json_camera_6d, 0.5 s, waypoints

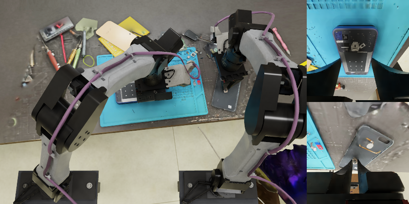R 228 -54 890, -4 29 96, 98 -19 10, 12. L -35 -42 874, 5 27 96, 12 95 -27, 74. Camera 852, 5 -29 -96
{"right": {"position": [0.228, -0.054, 0.890], "rotation": [-0.211, -0.938, 0.275, 0.977, -0.192, 0.096], "gripper": 0.012}, "left": {"position": [-0.035, -0.042, 0.874], "rotation": [0.991, -0.132, -0.012, 0.124, 0.954, -0.273], "gripper": 0.074}}

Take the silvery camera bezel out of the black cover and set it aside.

{"right": {"position": [0.311, -0.079, 0.879], "rotation": [-0.210, -0.946, 0.247, 0.977, -0.193, 0.089], "gripper": 0.009}, "left": {"position": [-0.044, -0.021, 0.896], "rotation": [0.992, -0.126, 0.032, 0.129, 0.933, -0.335], "gripper": 0.064}}
